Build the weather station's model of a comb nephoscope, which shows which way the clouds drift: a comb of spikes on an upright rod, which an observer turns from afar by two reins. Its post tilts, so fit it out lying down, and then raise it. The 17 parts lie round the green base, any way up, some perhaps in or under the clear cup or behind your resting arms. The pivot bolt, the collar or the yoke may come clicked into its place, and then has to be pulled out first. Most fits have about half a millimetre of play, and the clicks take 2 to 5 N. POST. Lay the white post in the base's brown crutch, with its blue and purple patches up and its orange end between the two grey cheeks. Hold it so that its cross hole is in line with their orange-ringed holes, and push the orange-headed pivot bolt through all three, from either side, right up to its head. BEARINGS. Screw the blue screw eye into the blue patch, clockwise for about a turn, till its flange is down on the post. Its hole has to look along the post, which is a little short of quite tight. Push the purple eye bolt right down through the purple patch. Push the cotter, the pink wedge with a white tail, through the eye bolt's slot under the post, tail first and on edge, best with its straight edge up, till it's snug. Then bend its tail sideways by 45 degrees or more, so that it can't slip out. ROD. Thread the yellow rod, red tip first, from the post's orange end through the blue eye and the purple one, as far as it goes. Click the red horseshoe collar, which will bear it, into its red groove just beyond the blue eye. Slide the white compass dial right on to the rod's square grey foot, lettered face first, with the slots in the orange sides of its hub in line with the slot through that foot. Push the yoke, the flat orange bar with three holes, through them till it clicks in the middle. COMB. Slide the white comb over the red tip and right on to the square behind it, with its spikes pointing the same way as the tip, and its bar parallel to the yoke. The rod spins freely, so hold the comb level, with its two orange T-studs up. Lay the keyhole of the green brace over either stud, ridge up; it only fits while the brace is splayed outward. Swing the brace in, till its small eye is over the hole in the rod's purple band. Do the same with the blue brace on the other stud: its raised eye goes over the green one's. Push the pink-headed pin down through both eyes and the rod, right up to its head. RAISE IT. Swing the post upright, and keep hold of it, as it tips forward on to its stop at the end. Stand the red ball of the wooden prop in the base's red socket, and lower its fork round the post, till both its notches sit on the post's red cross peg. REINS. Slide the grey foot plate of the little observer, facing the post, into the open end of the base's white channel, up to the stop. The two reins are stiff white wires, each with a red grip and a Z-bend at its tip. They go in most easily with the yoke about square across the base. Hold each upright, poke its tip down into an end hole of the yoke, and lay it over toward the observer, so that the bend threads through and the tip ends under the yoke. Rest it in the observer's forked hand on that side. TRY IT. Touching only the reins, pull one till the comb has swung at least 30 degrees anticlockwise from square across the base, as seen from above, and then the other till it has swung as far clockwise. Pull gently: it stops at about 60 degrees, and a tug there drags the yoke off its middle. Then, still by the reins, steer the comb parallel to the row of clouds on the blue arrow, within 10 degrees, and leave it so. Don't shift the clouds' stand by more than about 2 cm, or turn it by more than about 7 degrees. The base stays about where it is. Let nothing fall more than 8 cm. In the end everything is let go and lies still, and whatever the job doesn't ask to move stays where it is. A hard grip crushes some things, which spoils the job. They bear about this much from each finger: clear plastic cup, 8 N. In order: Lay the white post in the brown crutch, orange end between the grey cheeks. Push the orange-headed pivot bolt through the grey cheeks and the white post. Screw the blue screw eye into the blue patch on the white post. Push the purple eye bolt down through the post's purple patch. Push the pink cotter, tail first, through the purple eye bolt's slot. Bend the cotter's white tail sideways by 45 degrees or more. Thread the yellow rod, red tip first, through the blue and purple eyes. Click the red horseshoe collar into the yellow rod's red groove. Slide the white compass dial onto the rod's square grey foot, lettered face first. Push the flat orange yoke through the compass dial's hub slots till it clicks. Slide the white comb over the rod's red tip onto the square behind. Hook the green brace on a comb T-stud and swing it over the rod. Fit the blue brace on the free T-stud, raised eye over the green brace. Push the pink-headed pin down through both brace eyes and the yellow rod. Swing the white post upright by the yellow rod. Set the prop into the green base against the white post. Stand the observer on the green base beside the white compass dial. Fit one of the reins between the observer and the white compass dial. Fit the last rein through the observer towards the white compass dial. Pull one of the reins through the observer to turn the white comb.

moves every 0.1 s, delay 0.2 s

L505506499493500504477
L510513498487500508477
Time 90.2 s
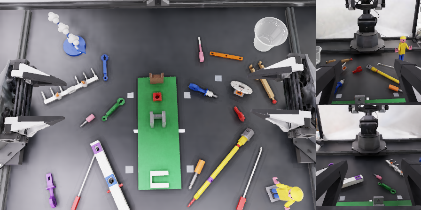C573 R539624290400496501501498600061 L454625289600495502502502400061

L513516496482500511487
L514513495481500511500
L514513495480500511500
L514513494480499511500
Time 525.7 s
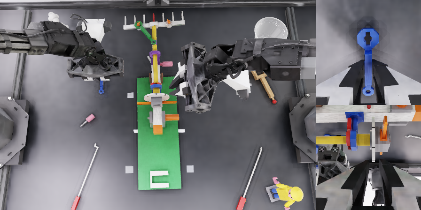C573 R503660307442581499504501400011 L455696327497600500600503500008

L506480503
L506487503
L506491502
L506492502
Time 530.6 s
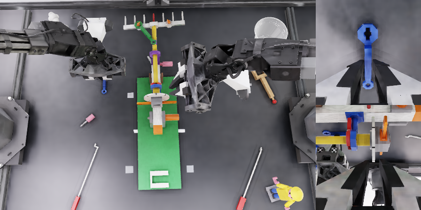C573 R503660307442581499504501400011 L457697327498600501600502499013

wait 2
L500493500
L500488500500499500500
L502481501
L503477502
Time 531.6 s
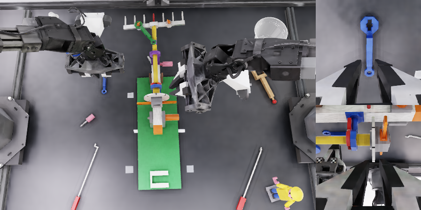C573 R503660307442581499504501400011 L457689327497600501600503500016

L503494502
L503495502
L503495502
L503495502
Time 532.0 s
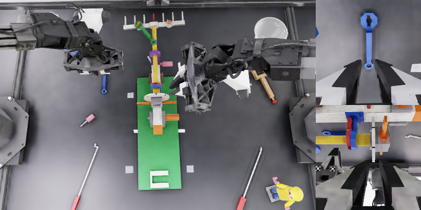C573 R503660307442581499504501400011 L457686327498600501600502500016

L502496501
L501498501
hold
hold
hold
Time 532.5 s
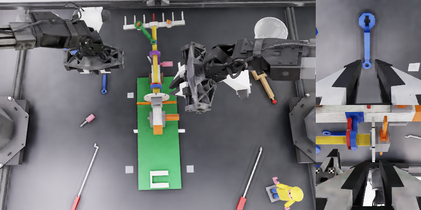C573 R503660307442581499504501400011 L457685327499600501600501500016

L500503500500500500505
L499506500499500500505
L498509500
L498509499
L496508499
L495508499
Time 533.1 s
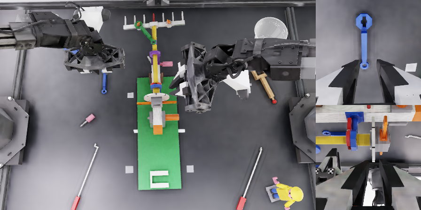C573 R503660307442581499504501400011 L458685328500600502600500500021

L494508498
L495508498
L494508498
L496507499
L497504500
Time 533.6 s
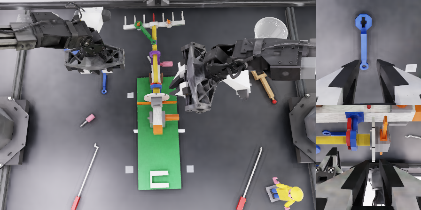C573 R503660307442581499504501400011 L458686327500600501600500500021

L498502501
L498501501
hold
hold
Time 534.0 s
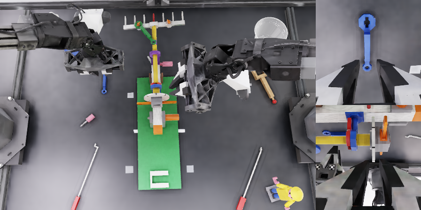C573 R503660307442581499504501400011 L457687327499600501600501500021

hold
L500511500
L500521500
L500525500
L500524500
L500519500
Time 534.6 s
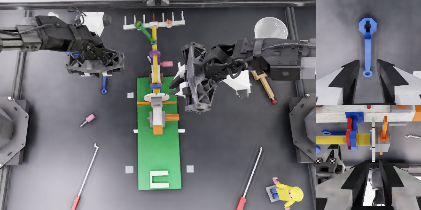C573 R503660307442581499504501400011 L457692327499600501600501500021

L500514500
L500509499
L500507499
L500504499
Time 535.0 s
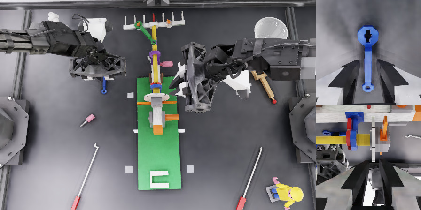C573 R503660307442581499504501400011 L457698327499600501600501500021

hold
hold
hold
L500500500500500500479
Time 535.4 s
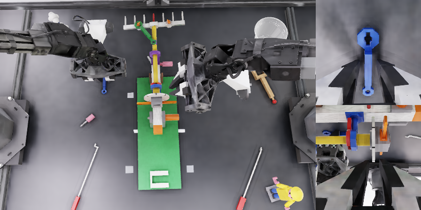C573 R503660307442581499504501400011 L457699327499600501600501500021

L500500500500500500479
L500500500500500500491
L500499500500500500493
L500500499500500500494
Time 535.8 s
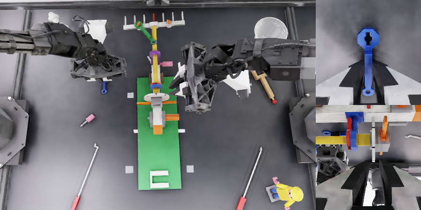C573 R503660307442581499504501400011 L457699327499600501600501500007

L500500500500500500494
L500493499
L500486500
L501478501
L504471502
L505470503
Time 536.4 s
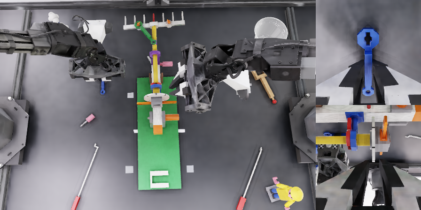C573 R503660307442581499504501400011 L456698327497600500600503500008

L506472503502501498493
L506480504502500497493
L505487503
L505491503
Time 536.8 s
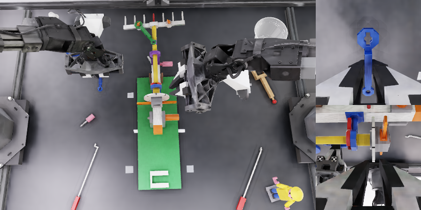C573 R503660307442581499504501400011 L456691327497600499600503500008

L505492503
L505493503
L505493503
L504494502
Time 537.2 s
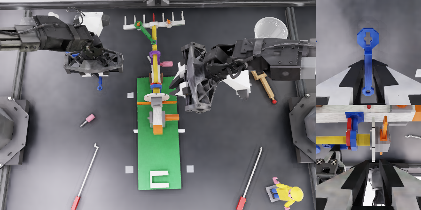C573 R503660307442581499504501400011 L456690327497600500600503500008

L503496501
L501498501
hold
hold
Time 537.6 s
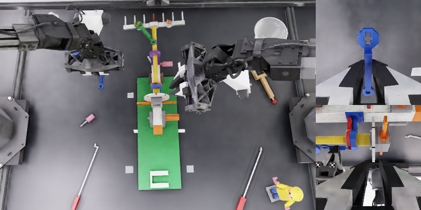C573 R503660307442581499504501400011 L457689327499600501600501500008

hold
L501507500
L501512499
L500516499
L498517498
L496517497
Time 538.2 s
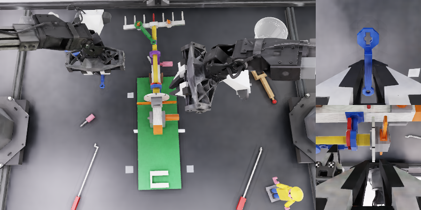C573 R503660307442581499504501400011 L458689328501600502600499500008

L495516496
L494516496
L494514496
L495514496
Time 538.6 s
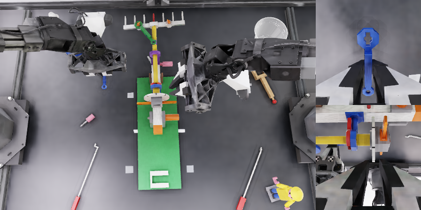C573 R503660307442581499504501400011 L458692328501600502600499500008

L495514497
L495513496
L495510496
L494509496
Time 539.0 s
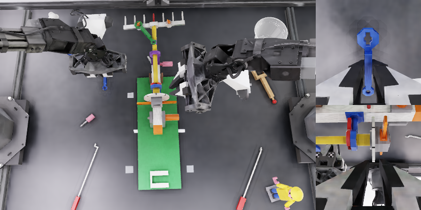C573 R503660307442581499504501400011 L459694328501600502600499500008

L494508496
L494508496
L494508496
L496506497
L498503498
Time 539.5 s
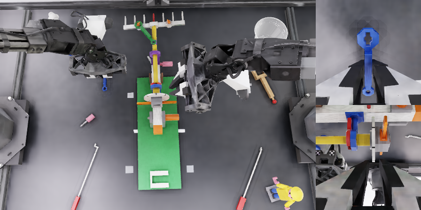C573 R503660307442581499504501400011 L458695328500600502600500500008

L499502499
hold
hold
L501500500500501500514
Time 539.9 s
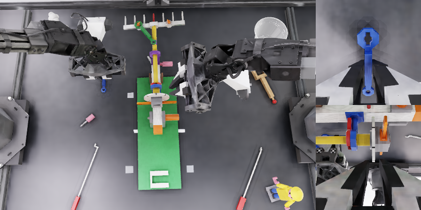C573 R503660307442581499504501400011 L457697327499600501600501500008

L501500500
L501500500500501500496
L500499499500501500490
hold
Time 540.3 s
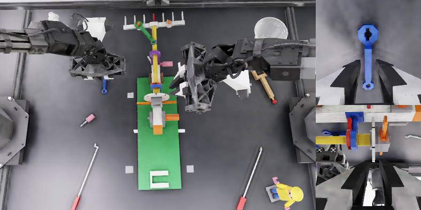C573 R503660307442581499504501400011 L457697327499600501600501500016

hold
hold
hold
L500499499501500500509
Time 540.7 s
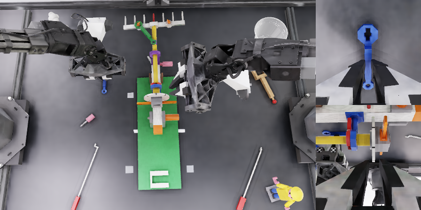C573 R503660307442581499504501400011 L457697327499600501600501500008

L500499500501500500509
L500500500500500500506
L500499501
hold
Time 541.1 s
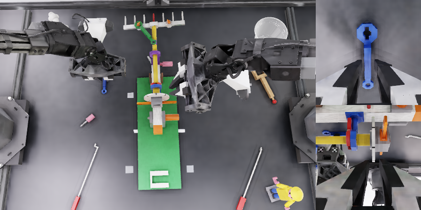C573 R503660307442581499504501400011 L457697327499600501600501499016

hold
L500500502
L500493502
L501487501
L501481502
L502478502
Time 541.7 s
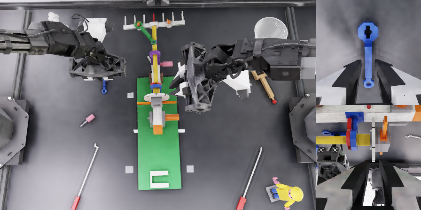C573 R503660307442581499504501400011 L457696327498600501600502499017

L503474503
L503471502
L503479502
L503489502
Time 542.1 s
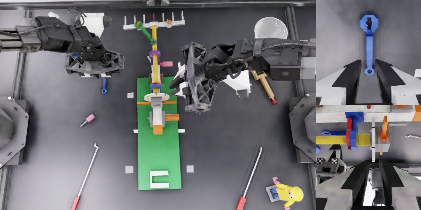C573 R503660307442581499504501400011 L456689326498600500600502499017

L503495503
L503496502
L503497502
L502497503
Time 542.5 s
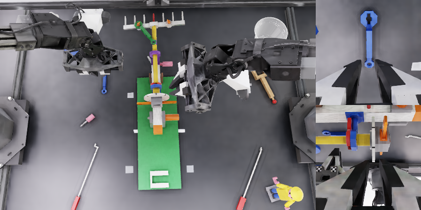C573 R503660307442581499504501400011 L457686326498600500600502499017

L502497502
L502498502
L501499501
hold
hold
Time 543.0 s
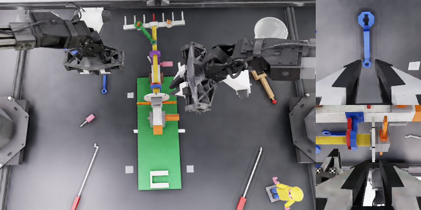C573 R503660307442581499504501400011 L457685327499600501600501499017

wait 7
L499503500500499500505
L499506501500499500505
L499508501
L498509500
L497509499
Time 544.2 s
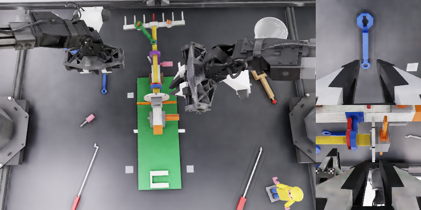C573 R503660307442581499504501400011 L458685328500600502600500500021

L496508498
L496507498
L496507497498501502500
L497505498
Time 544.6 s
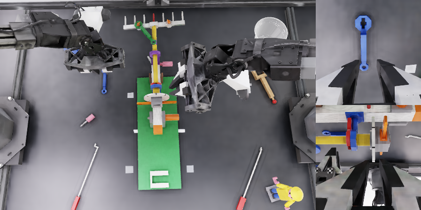C573 R503660307442581499504501400011 L458686328500600502600500500021

L498503499
L499502499
hold
hold
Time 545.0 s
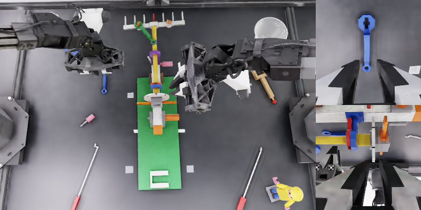C573 R503660307442581499504501400011 L457687327499600501600501500021

hold
hold
L499511500
L500521500
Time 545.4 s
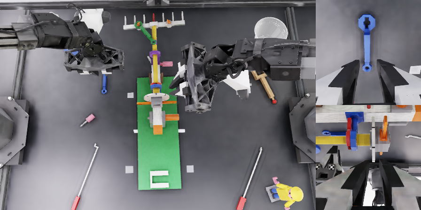C573 R503660307442581499504501400011 L457687327499600500600501500021

L500525501
L500524501
L500518501
L501514500
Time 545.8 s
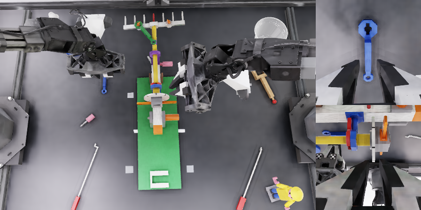C573 R503660307442581499504501400011 L457694327499600500600501499021

L501509500
L500507500
L500503500
hold
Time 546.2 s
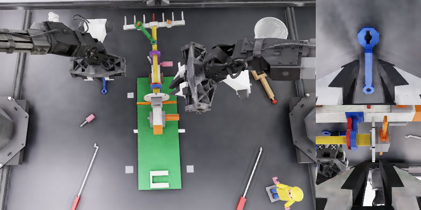C573 R503660307442581499504501400011 L457699327499600500600501499021

hold
hold
L501500500500499500479
L500500500500499500479
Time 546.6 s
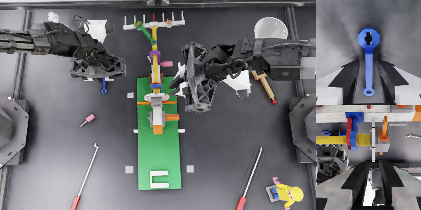C573 R503660307442581499504501400011 L457699327499600500600501499021

L500500500500499500491
L501500501501500500493
L501500500500500500493
L500500500500500500493
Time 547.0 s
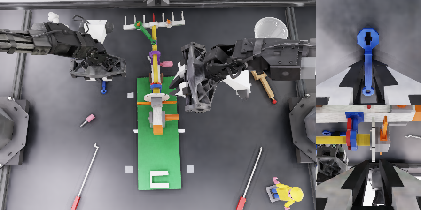C573 R503660307442581499504501400011 L457700327499600500600501500008

L501493500
L501486500
L501478501
L504471502
L505470502
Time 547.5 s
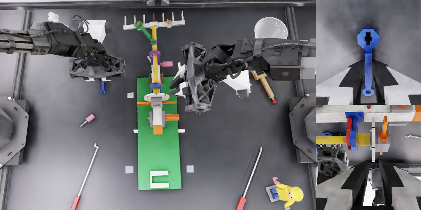C573 R503660307442581499504501400011 L456698327497600499600503500008

L505472503
L505480502
L505487502
L505491502
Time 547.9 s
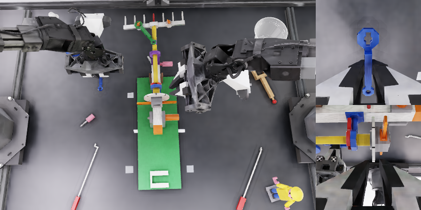C573 R503660307442581499504501400011 L456691327497600499600503500008

L504493502
L505493502
L504494502
L502496501
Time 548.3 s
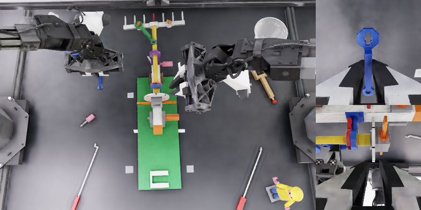C573 R503660307442581499504501400011 L456690327498600500600502500008

hold
hold
hold
hold
